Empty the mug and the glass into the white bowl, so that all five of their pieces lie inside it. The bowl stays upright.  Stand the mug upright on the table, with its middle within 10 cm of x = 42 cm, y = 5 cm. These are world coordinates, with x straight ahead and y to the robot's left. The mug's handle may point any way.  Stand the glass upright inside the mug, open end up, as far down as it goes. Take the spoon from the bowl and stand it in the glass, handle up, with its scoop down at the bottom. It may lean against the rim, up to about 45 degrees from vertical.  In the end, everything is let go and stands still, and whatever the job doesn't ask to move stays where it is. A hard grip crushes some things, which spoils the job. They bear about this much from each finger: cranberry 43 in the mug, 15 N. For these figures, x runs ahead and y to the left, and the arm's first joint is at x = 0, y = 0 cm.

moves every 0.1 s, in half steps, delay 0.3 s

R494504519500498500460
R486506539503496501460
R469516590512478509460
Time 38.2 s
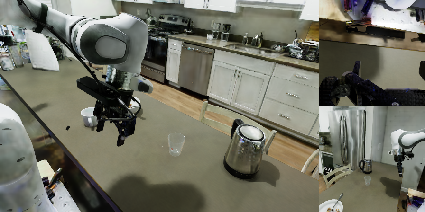C530 R467602370478595481422494562088e388505315

R455524635522462515469
R448528663536438523478
R447530672543420531487
R451530671549410536500
R455530669552406539500
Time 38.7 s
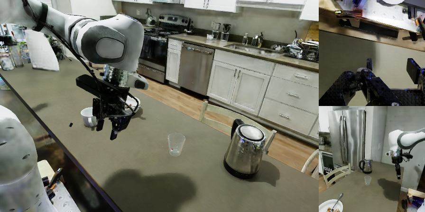C530 R462604382476596484415487551052e392503316

R459530670552404539500
R460532672552404539500
R461534675552404539500
R462536677553404536500
R464538677553402536500
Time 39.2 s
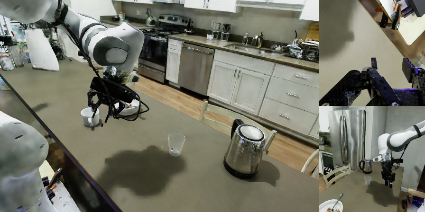C530 R449609411460592496409460490044e410498326

R461538675553402536500
R457538675552400539500
R455538678552400539500
R452542679553400541500
R447544678553400541500
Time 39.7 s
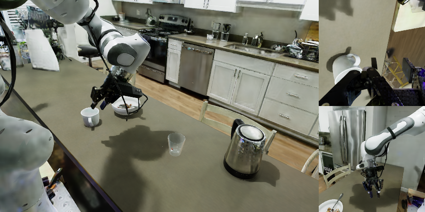C530 R438614441443582495445458428044e422499355

R441554672547412536500
R437562667542426534500
R449558625528450526500
R463550586518470519500
R485526548511486513500
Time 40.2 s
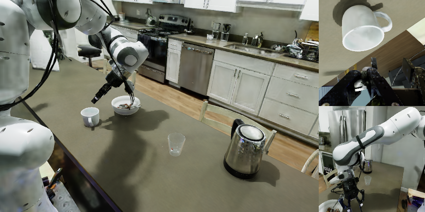C530 R426622470434572480506479402044e429513387

R497502527508494510500
R502486516507498508500
R502478512506500506500
R501480510505500507500
R500482506505500507500
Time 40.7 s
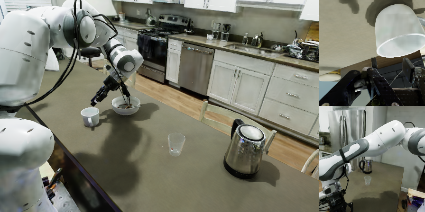C530 R420632482433570474524487404044e431527401

R499486504505500507500
R499492503
R498496501
hold
hold
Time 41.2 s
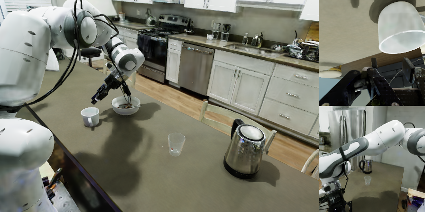C530 R420630483431568476524490404044e431527401

hold
hold
hold
hold
R494512500
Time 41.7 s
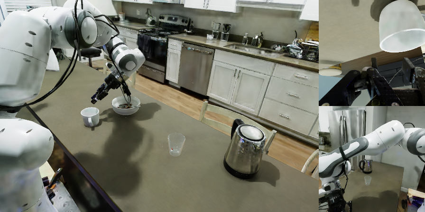C530 R420630483431568476524491403044e432527401

R487524500
R474548499
R465572498
R464580496
R466578495
R477558495
R485540499
R494522502
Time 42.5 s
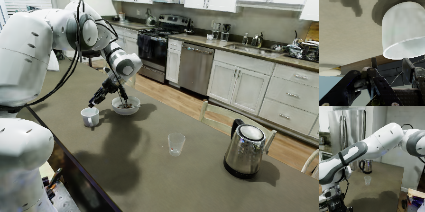C530 R415637482430567475525490404044e431528403

R497514503
R499512503
R499512503
R499512503502502495460
R499512503502502495460
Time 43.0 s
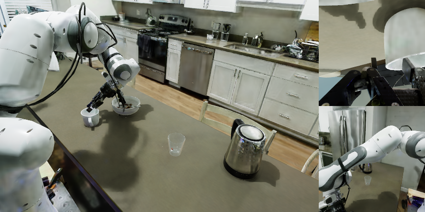C530 R413642482430567475525490404044e431530404

R498510501501500496460
R497506499499500498469
R499502498499500498478
R502500499499500498487
R504500499499500498491
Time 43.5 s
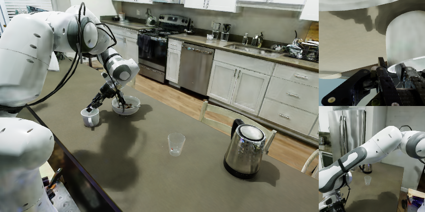C530 R413643482431568476524490404017e431530404

R504500499499500498491
R504500499500500500491
hold
hold
hold
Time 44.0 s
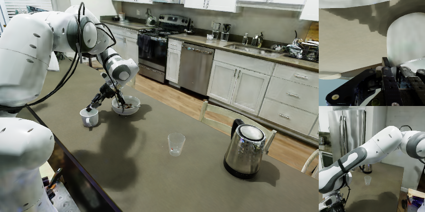C530 R412643482431568475525490404009e430530404

hold
R501490497
R501482497
R499456498
R499432498
R497422497
R495420493
R494438489
R493458487494500500491
R495474487492500501491
R495482487492500501491
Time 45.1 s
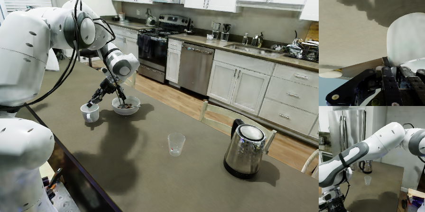C530 R413637484431569477525493403009e430527402

R496482489492500501491
R496480489492500501491
R497482492494500500491
R501484496
R502490499
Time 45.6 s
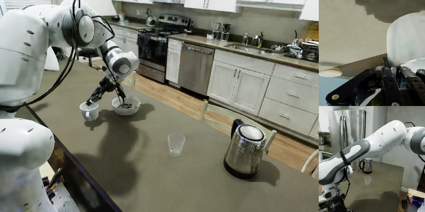C530 R413634483431568477524492403009e430526401

R501494502
hold
hold
R499504503
R499504504
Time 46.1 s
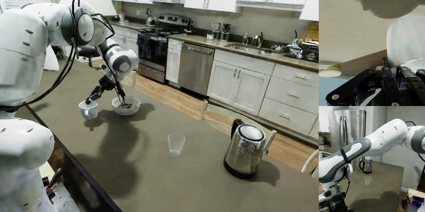C530 R413631482431568475524490404009e430525400

R501504504
R501504504
R501504504
R501504504
R501504504
R509490507501500497491
R517474511
R544438529503500486491
R568404541505500479491
R600388560509500465491
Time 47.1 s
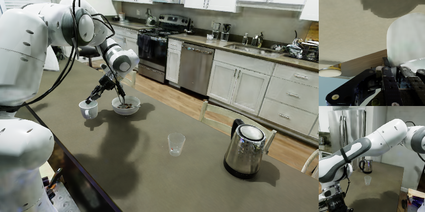C530 R413631482431568476524490404009e430525400

R619382572512502457491
R638404582514502444491
R647430590516500437491
R646472592518500426491
R640508601519500417491
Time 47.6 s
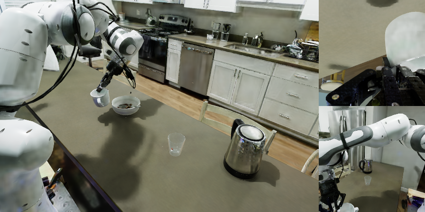C530 R426618490442579478523490403009e431524399

R621544599523500411491
R601564591523498409491
R579574573524496406491
R566576553524496406491
R551572535525496410491
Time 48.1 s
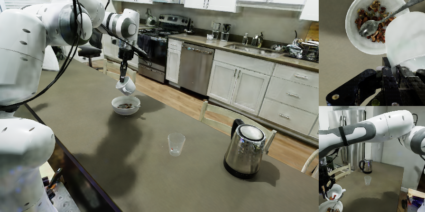C530 R458611507491599490517492402009e427525401

R542568523524496413491
R523548511524496419491
R510532503522494424491
R493522498521494429491
R484516497520494431491
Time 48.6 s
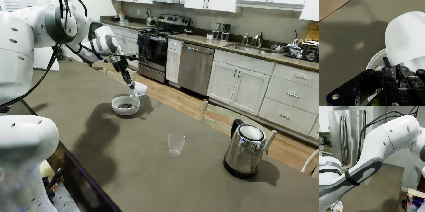C530 R470625517549587502513495401009e414528405

R482520496521494433491
R480522499521492433491
R485518499519494436491
R489508500518494436491
R494494502513496448491
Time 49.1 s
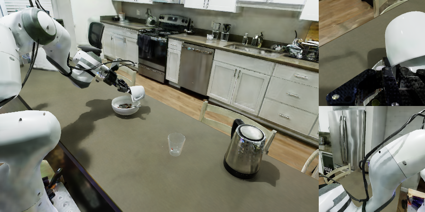C530 R469632516582556511513501401008e396535408

R496480508510496458491
R500472513508496474491
R504466516505496483491
R507466513502496489491
R505466509501498491491
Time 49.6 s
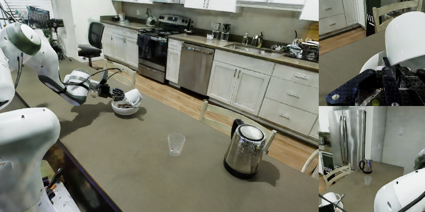C530 R466638515595528516515505401008e383548410

R503470508502498493491
R499478504
R496488501
R497496499
R499502496
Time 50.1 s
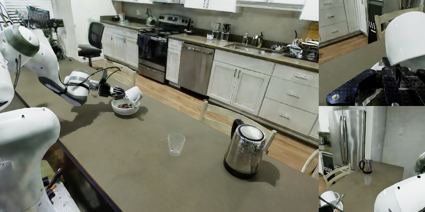C530 R467635516596524517516506401008e381550410

R502504495
R502504495
R503502497
hold
hold
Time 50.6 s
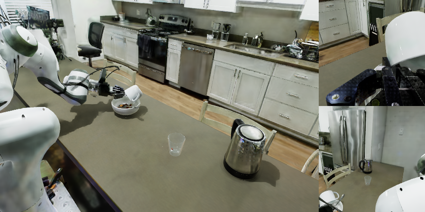C530 R466633517596522518517506402008e380550410

hold
R501488485503502508491
R500476470505504513491
R502458442516512539491
R499446415526520565491
R501440385534528590491
R501440361538532605491
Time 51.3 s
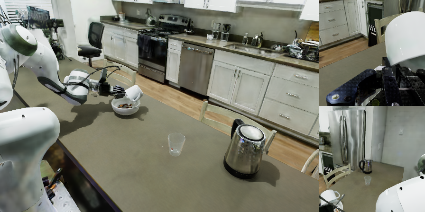C530 R467632515596522517515507401008e381547408

R502448340542532612491
R500458328544530616491
R497468320546528617491
R492472318548526617491
R494476324551526613491
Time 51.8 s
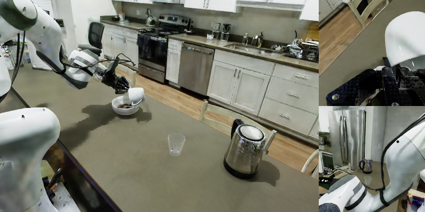C530 R474622497580559509488530405008e395521394

R495476332552524609491
R500484345555524606491
R507488359558526602491
R514500378559528600492
R515510395560530597492
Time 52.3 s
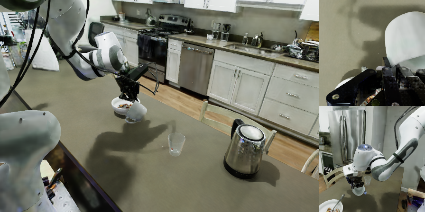C530 R480622463529595515444530422008e422501361

R514526414560530597492
R514538431563530599492
R511550460555524576492
R513560483545518554492
R517546511534512530492
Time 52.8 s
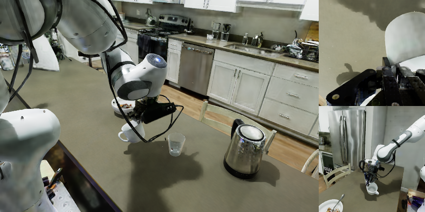C530 R485628436482591537419508442008e441502334

R522532526522506513492
R534510530515504499492
R542502523508504493491
R540502511505504490491
R542504504504504488491
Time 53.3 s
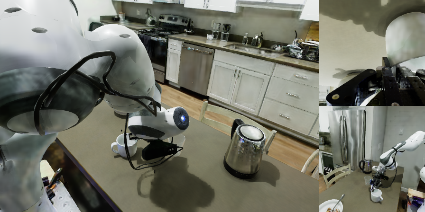C530 R482643427455568558414485451008e464520315

R540502500504504488491
R540502500504504488491
R540502500504504488491
R540502500504504488491
R540502500502504489491
R540502500502504489491
R533502499503504490491
R526502497502504493491
